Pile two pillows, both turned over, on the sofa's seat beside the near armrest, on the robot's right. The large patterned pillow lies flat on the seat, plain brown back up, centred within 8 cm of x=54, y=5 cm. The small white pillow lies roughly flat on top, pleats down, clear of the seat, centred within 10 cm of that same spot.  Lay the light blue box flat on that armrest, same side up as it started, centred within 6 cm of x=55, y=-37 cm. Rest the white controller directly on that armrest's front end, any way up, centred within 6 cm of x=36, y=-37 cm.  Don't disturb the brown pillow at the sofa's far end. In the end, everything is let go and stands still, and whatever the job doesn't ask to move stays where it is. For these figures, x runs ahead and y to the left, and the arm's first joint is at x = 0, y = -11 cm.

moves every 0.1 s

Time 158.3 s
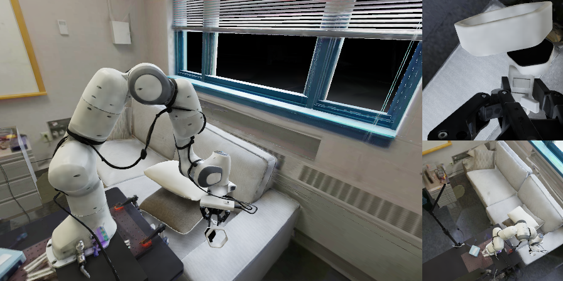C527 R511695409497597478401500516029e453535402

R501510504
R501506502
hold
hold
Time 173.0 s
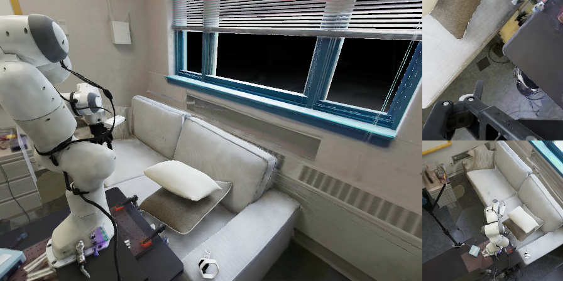C527 R373642467513599492495493400086e385512375

R500501502
R500501502
R500501502
R500501502
R499501502
R499502502
R499502501
R499502501
R499501502
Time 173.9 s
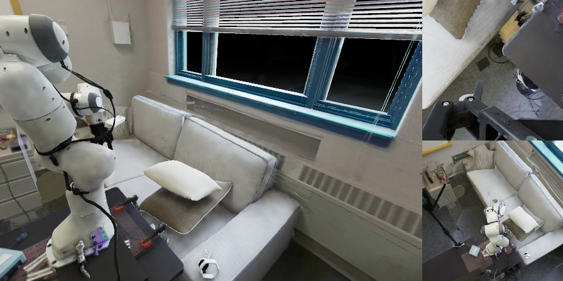C527 R373642467512599492495493400086e385512375

R499501502
R499500502
R499500502
R499499502
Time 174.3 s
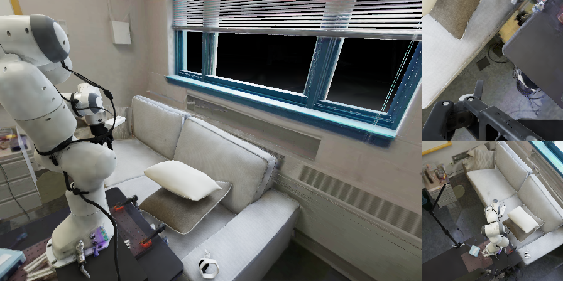C527 R373643467512599492495493400086e385512375

R499499502
hold
hold
hold
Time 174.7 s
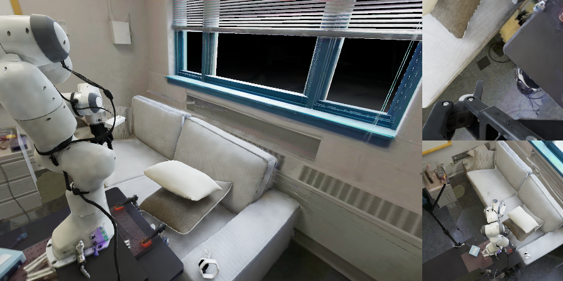C527 R373642468512599492495493400086e385512376

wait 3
R499500499e500500501
R495501497500498500500e501500500
R488501495500495500500e502500499
R480502491500492500500e503500497
R472502487500488500500e503500495
